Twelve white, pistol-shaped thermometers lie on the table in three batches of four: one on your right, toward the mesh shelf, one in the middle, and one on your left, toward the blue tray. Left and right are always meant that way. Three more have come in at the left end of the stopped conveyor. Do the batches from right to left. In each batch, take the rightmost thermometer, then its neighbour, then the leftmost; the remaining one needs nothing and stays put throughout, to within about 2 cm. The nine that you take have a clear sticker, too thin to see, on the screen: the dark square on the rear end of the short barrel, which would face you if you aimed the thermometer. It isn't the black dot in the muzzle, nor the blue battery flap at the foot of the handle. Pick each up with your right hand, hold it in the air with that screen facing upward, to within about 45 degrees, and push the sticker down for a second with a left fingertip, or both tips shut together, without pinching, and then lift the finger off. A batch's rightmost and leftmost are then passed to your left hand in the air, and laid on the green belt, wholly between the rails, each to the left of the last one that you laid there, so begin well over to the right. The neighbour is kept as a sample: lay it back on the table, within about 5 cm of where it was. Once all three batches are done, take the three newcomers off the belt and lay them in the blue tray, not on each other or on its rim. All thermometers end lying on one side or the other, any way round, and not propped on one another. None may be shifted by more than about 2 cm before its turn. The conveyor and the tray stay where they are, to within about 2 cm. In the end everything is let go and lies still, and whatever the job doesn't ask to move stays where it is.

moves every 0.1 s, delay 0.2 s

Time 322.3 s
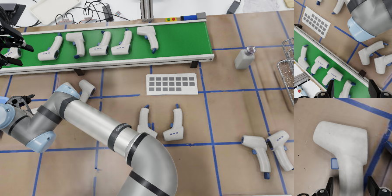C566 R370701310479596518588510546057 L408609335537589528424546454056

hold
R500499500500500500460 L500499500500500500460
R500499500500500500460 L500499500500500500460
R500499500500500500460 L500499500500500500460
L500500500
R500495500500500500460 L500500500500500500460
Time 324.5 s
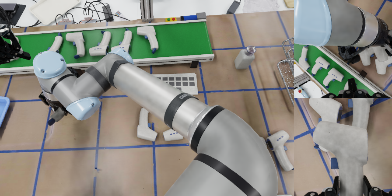C566 R410670315465594493588529462040 L410609335537589528424546454001

R604457511455554498490 L582498476
R604456511454552495490 L589498474
R604456511453551493490 L593499473
R604456511451549490490 L594499473
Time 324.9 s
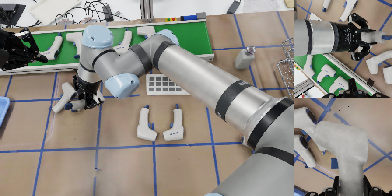C566 R435661319458588477559507420040 L425608330537589528424546454001

R603456511450548488490 L595500473
R603456511449547486490 L595501474
R603456511449545484490 L596503474
R603455511448543481490 L596505475
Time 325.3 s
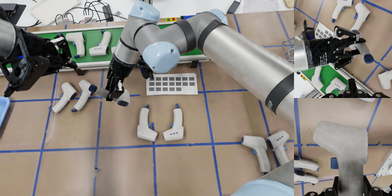C566 R461651322452579462520468408040 L448607324537589527424546454001

R603455512448541479490 L596507475
R594458511452535479490 L596510477
R586462510456531480490 L597513478
R565471507466522485490 L596518480
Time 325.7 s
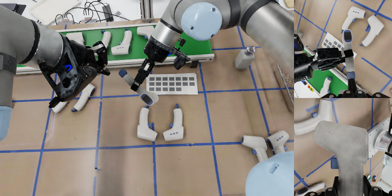C566 R486641325446567449481431430040 L471608319537589528424546454001

R546480505475515489490 L595522483
R528487503485509493490 L584528489
R516493502492505496490 L573533494
R508496501496503498490 L552530498
